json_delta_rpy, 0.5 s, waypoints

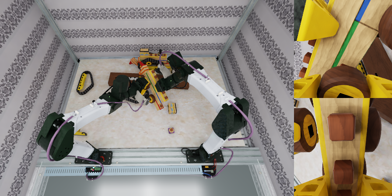R 331 -64 195, 14 55 -82, 57 -72 -38, 31. L 342 13 200, 57 -73 -38, -21 32 -92, 51. Camera -102 2 848, 49 1 -87, -1 -100 -1

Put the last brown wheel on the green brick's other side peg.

{"right": {"grip": 0.00}, "left": {"position": {"x": 2.5, "y": -6.8, "z": -2.8}, "rotation": {"roll": -0.5, "pitch": 1.0, "yaw": 0.5}, "grip": 0.12}}
